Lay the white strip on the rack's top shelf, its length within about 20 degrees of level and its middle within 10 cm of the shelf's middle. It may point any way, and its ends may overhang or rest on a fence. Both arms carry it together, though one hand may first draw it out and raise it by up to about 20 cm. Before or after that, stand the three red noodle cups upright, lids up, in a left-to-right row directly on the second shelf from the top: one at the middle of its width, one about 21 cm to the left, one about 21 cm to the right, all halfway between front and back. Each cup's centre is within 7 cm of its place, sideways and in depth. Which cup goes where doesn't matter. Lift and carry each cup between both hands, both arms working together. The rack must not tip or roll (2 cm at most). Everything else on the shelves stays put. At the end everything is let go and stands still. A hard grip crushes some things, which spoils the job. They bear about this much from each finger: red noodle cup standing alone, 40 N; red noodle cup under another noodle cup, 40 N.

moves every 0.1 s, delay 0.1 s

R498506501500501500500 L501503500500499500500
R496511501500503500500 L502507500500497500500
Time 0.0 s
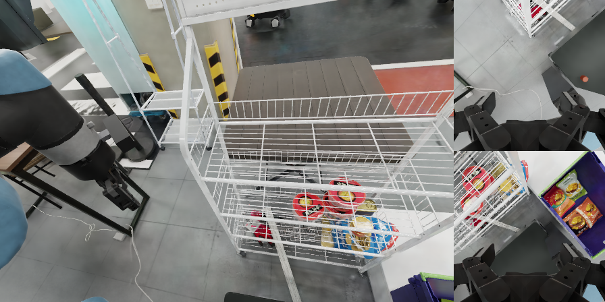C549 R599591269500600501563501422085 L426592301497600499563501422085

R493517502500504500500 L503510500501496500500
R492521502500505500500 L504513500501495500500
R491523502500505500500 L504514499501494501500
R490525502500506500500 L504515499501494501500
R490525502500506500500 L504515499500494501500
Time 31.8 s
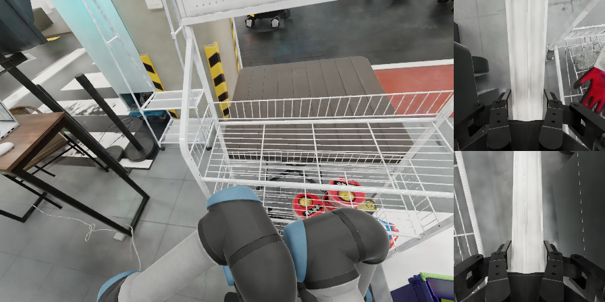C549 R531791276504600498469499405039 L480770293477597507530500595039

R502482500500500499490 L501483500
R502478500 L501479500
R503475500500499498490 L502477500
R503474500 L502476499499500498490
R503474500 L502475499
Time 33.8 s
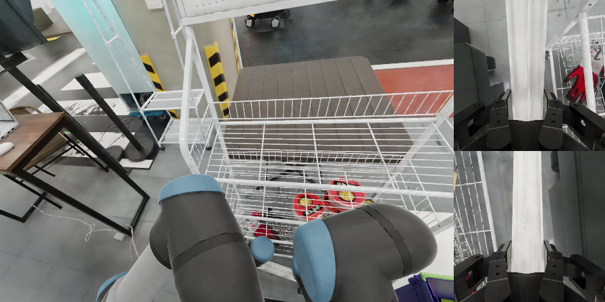C549 R534765277509600497471500404039 L482746293480598506529500596039

R503473499499499498490 L502475499499500498490
R504474499 L502475499
R504474500 L502475499
R504474500 L502475499499499498490
R503474500 L502475499
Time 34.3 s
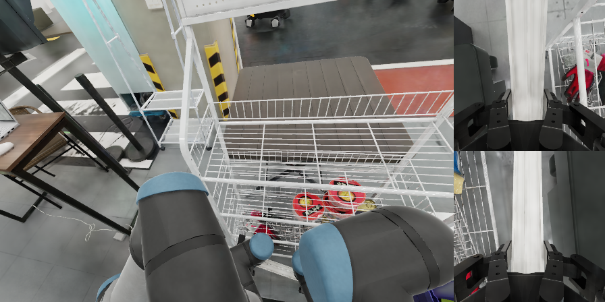C549 R534757277510599497471500404039 L482739293481598506529500596039

R504474499 L502475499
R504474499500500498490 L502475500
R504474499 L502475500500500498490
R504474500 L501475500
R503474500499499498490 L501475499500499498490
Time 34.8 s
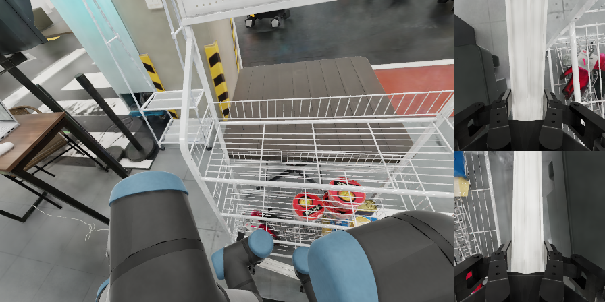C549 R535750277511599497471500404039 L482733293482598505528500596039

R503479499 L501480499
R503480499 L501481499
R503481499 L501482499499500498490
R502486499 L501486500
R502490499 L500490500
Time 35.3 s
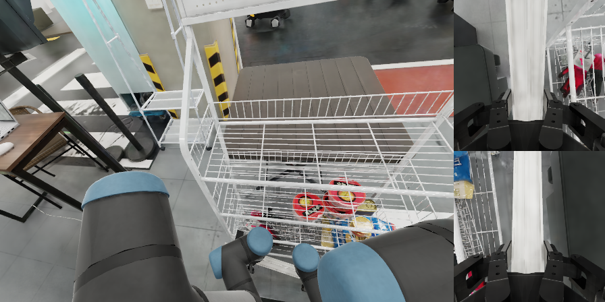C549 R535744277512599496472500404039 L483727293483598505528500596039

R502494499 L500493500
R502496499 L500496500
R502498498 L500497499
R502498498 L500497499
R501499499 L500498499
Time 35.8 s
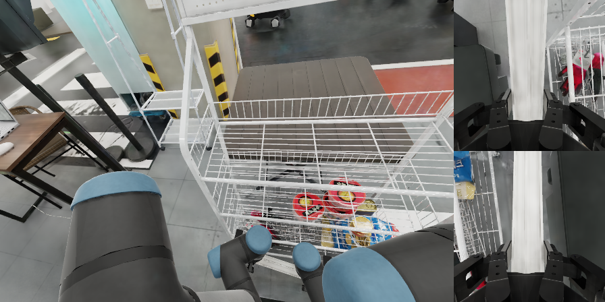C549 R536742277512599496472500404039 L483725293484599504528500596039

hold
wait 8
R501495499 L500494500
R502489500 L501489500
R502484500500500499490 L501484500500499499490
R503480500 L501480500
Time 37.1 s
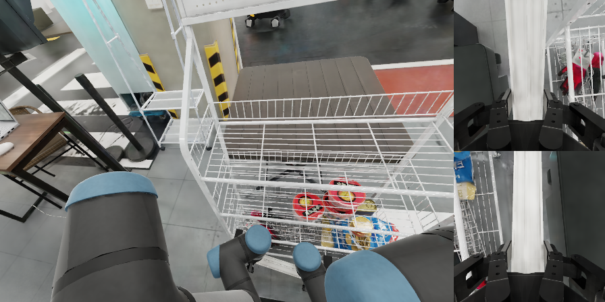C549 R536740277512599496472500404039 L483724293485599504528500596039

R503478500500500498490 L501478500
R503477500 L501477500
R503476500 L501477500
R503476500 L501477500500499499490
R503476499499500498490 L501478500
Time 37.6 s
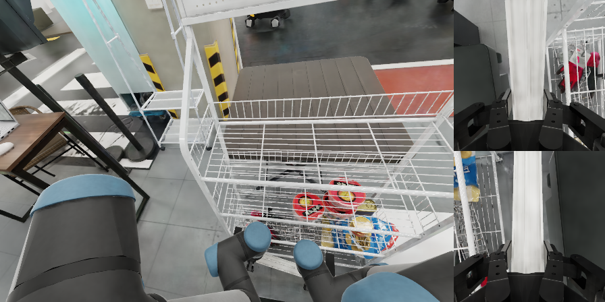C549 R536733277513599496472500404039 L483718293485599504528500596039

R503476500 L501478500
R503476500 L500478500499499499490
R503476500 L500477501
R503476500500500498490 L500477501499499499490
R503476500 L501477501
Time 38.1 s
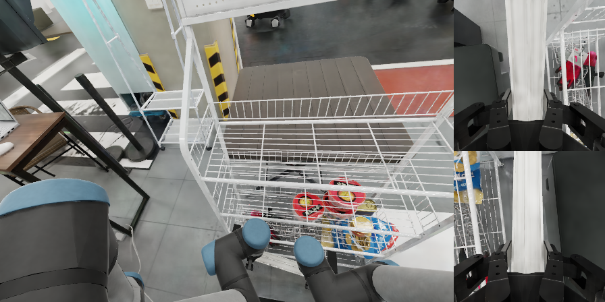C549 R537726277514599496473500404039 L484711293486599504527500596039

R503476500 L501477500500499498490
R503478500500499498490 L501478500
R503478500 L500478500
R503478500 L500478500
R503477500 L500478501
